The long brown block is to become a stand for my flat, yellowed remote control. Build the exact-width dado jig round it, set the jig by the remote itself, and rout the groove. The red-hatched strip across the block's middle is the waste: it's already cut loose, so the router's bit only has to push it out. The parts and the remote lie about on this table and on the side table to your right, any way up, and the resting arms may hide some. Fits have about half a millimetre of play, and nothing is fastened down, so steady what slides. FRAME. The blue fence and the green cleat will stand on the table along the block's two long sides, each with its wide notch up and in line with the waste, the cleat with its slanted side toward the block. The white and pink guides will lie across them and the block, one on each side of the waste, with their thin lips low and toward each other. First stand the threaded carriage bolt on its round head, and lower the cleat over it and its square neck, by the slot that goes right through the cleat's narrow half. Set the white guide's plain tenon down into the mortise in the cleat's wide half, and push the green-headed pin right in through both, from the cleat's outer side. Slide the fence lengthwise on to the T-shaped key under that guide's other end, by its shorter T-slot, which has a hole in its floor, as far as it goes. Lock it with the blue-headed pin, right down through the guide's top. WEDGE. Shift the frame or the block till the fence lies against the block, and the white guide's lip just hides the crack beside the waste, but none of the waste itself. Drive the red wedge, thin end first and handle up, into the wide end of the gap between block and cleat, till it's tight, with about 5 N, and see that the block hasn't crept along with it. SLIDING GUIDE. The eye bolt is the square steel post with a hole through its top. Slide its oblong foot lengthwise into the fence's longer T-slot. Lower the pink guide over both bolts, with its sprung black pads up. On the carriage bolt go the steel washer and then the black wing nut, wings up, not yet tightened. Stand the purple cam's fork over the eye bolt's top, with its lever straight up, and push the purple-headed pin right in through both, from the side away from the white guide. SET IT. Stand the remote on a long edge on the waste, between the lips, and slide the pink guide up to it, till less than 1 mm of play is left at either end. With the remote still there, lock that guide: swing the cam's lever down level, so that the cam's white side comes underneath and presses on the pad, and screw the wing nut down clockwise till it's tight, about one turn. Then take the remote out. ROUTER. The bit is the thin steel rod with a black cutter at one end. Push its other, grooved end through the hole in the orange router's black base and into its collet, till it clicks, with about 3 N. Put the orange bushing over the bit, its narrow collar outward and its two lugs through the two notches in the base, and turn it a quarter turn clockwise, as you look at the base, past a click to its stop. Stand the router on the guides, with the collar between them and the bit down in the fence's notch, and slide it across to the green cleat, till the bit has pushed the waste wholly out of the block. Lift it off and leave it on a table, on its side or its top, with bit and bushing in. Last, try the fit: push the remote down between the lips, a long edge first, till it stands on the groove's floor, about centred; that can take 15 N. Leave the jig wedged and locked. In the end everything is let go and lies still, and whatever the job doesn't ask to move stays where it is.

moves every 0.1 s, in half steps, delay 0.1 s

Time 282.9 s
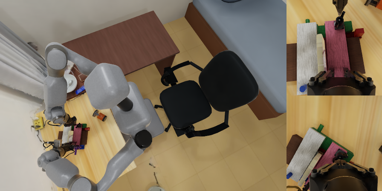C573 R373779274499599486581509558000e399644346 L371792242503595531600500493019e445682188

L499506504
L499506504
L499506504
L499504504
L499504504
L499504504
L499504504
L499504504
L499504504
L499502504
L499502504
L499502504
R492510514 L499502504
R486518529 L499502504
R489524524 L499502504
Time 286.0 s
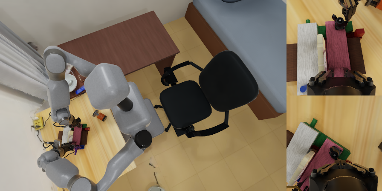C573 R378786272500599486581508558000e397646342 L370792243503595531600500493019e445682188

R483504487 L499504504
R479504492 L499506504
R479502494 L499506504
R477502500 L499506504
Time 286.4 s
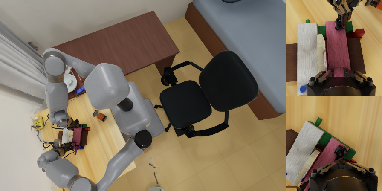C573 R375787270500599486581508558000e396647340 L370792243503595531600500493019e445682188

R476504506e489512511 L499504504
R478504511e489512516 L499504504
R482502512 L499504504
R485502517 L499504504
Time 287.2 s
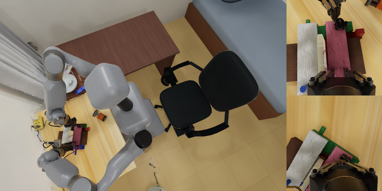C573 R370787274499599486581509558000e394649344 L370792243503595531600500493019e445682188

R507504521 L499502504
R512504518 L499502504
R517504515 L499502504
R522504512 L499502504
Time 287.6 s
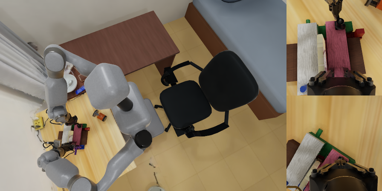C573 R371787277499599486581510558000e395648346 L370792243503595531600500493019e445682188

R524506511 L499504504
R521504506 L499504504
R522506504 L499504504
R524506503 L499504504
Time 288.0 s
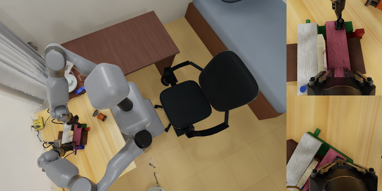C573 R373787277497599486581511558000e396647347 L370792243503595531600500493019e445682188

R525506501 L499504504
R527506499 L499504504
R528506497 L499504504
R526506497 L499504504
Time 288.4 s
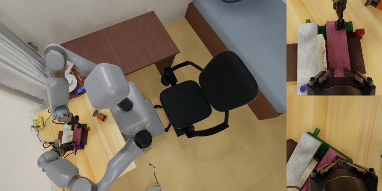C573 R373787277497599486581511557000e396647347 L370792243503595531600500493019e445682188

R524506496 L499504504
R521506498 L499504504
R521506498 L499504504
R519506497 L499504504
R519506497 L499504504
R519506497 L499504504
R519506497 L499504504
R503500503501498498500 L499506504
R487494511500500500500 L499506504
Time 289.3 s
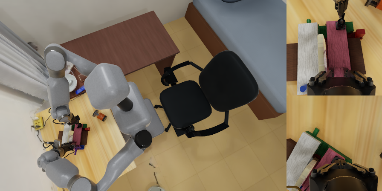C573 R374788277497599487581510558000e396647346 L370792243503595531600500493019e445682188

R489494509 L499506504
R492498506 L499506504
L499506504
L499504504
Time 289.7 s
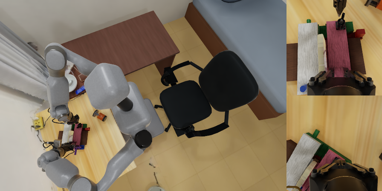C573 R373787279497599487581510558000e397647347 L370792243503595531600500493019e445682188

L499504504
L499504504
L499504504
L499504504
R500488500500500500514 L499504504
R500474500500500500511 L499504504
R501462496496516499509 L499504504
R504456495495532496500 L499502504
R505466495491548495500 L499502504
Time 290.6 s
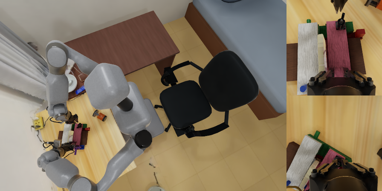C573 R374780279497599485588509547011e399645351 L370792243503595531600500493019e445682188

R508480494489560495500 L499502504
R513490499490562493500e519486514 L499502504
R513490497490562493500e528474497
R508496502491562493500
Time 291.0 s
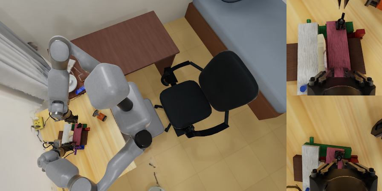C573 R375777277494598479599507507011e402643356 L370792243503595531600500493019e445682188

R510500501492562492500
R508508500493548494500e518480480
R504514499495536496500e517480467
R501510504498518499500
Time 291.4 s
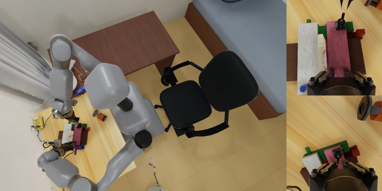C573 R376777276490596475594501466011e405640355 L370792243503595531600500493019e445682188

R503504505
hold
L499502504
L499502504
L499502504
L499502504
L499504504
R499510498500500500524 L499504504
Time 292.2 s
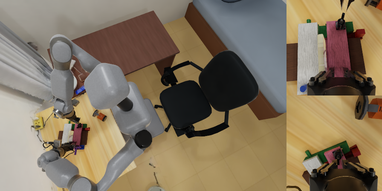C573 R376778277489596475593501462011e406640353 L370792243503595531600500493019e445682188

R497520495500500500524 L499504504
R497524495502502499516 L499504504
R495524495e488504470 L499504504
R496524493 L499504504
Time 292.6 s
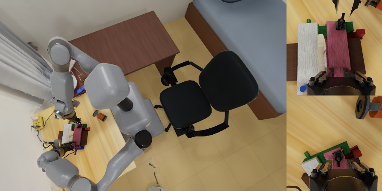C573 R376781276489596476592501461034e404641350 L370792243503595531600500493019e445682188

R497528495 L499504504
R497528495 L499504504
R497526495 L499504504
R497520495 L499504504
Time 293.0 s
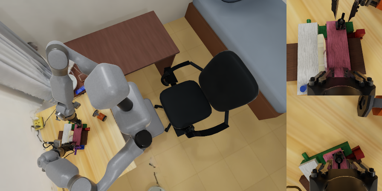C573 R375787274489596476592501461034e401643346 L370792243503595531600500493019e445682188

R497514495 L499504504
R499506498 L499504504
L499504504
L499504504
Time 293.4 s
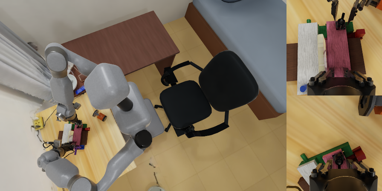C573 R375789274489596476592501461034e399644344 L370792243503595531600500493019e445682188

L499504504
L499504504
L499504504
L499504504
L499504504
R500500500500500500466 L499504504
R500500500500500500466 L499504504
R500500500500500500478 L499506504
R501500498500500500481 L499506504
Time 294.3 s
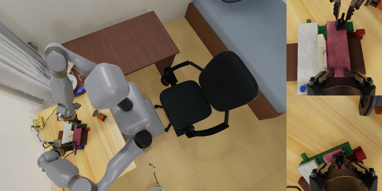C573 R375789274489596476592501461021e399644345 L370792243503595531600500493019e445682188

R501500498500500500480 L499506504
R502500501500500500480 L499504504
L499504502
L499504504
L499504504
L499504504
L499504504
L499504504
L499504502
L499504504
R500500500500470500490 L499504504
R500500500500440500490 L499504502
R500500500501434498490 L499504504
R500498500501434498490 L499502504
